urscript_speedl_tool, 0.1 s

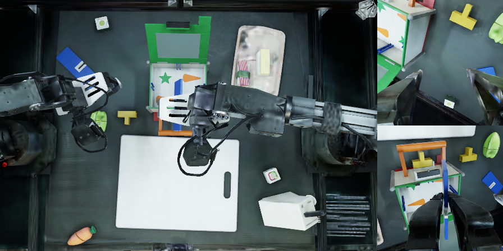R -6 654 75, -33 95 -1, -95 -33 1, 4. L -190 707 134, 38 91 15, -85 41 -33, 61. Camera 856, 2 100 7, 100 -2 0

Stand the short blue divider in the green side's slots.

speedl(in_tool([-0.188, 0.001, 0.064, 0.75, 0.29, 0.05]), a=5) # right
rq_move(255) # right
speedl(in_tool([-0.224, 0.138, 0.121, -0.74, -0.17, -0.79]), a=5) # left
rq_move(0) # left
